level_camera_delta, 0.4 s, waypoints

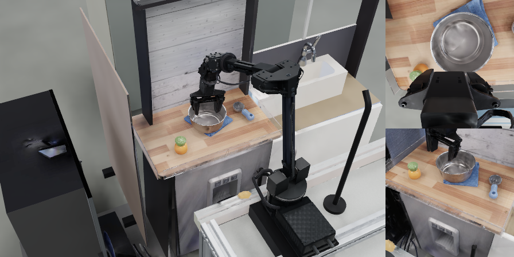R 33 882 975, -9 99 -9, 95 11 28, 52. Camera 985, 0 70 71, 100 1 0

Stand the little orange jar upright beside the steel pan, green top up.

R426531439509534489500
